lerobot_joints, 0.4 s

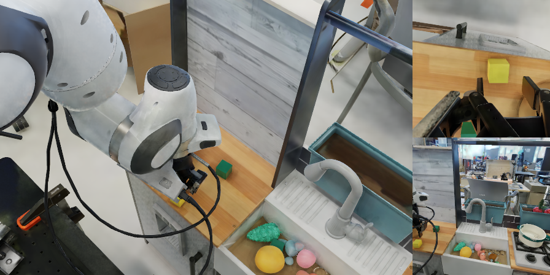R joints 1 46 2 -118 -6 165 -3, 551 44 232, -1 0 -100, -21 98 0, 50. Camera 255 -349 1078, 41 42 -81, 71 -70 0
{"j1.pos": 0.9, "j2.pos": 46.4, "j3.pos": 2.2, "j4.pos": -117.7, "j5.pos": -6.5, "j6.pos": 164.8, "j7.pos": -2.7, "grip.pos": 57}

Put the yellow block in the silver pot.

{"j1.pos": 1.8, "j2.pos": 46.5, "j3.pos": 1.7, "j4.pos": -117.7, "j5.pos": -6.2, "j6.pos": 164.9, "j7.pos": -2.3, "grip.pos": 57}
